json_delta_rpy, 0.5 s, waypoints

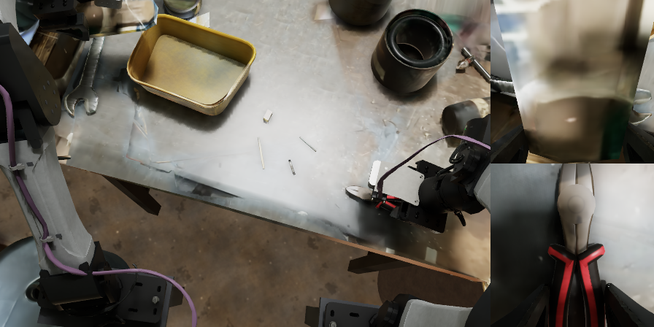R 216 -245 17, 4 26 -97, 99 -17 0, 38. L 437 330 127, 2 -15 -99, -99 -17 1, 65. Camera 33 2 785, 27 4 -96, 13 -99 0

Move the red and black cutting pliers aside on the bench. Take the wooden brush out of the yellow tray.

{"right": {"position": {"x": -1.1, "y": 0.4, "z": 1.4}, "rotation": {"roll": -0.4, "pitch": -0.2, "yaw": 0.0}, "grip": 0.69}, "left": {"position": {"x": 0.0, "y": 0.1, "z": 0.1}, "rotation": {"roll": 0.0, "pitch": -0.1, "yaw": -0.1}, "grip": 0.26}}
